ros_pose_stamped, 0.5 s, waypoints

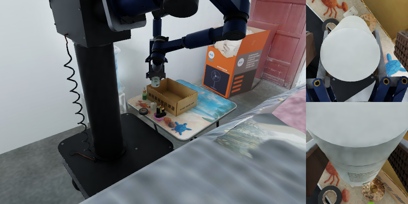R 341 59 232, 46 58 -67, 77 -63 -2, 51. L 353 66 280, -1 0 -100, 76 -65 -1, 68. Camera -423 -823 786, 55 65 -53, 76 -65 0
right_pose: {position: {x: 0.3409, y: 0.0593, z: 0.2317}, orientation: {x: -0.828, y: -0.387, z: -0.364, w: 0.181}}
right_gripper: {position: 0.0506}
left_pose: {position: {x: 0.3527, y: 0.0663, z: 0.2799}, orientation: {x: -0.907, y: -0.421, z: 0.006, w: 0.003}}
left_gripper: {position: 0.0677}

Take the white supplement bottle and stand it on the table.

right_pose: {position: {x: 0.3830, y: -0.0825, z: 0.3414}, orientation: {x: -0.827, y: -0.387, z: -0.367, w: 0.178}}
right_gripper: {position: 0.0429}
left_pose: {position: {x: 0.4221, y: 0.1480, z: 0.4043}, orientation: {x: -0.987, y: -0.158, z: 0.003, w: 0.001}}
left_gripper: {position: 0.0456}
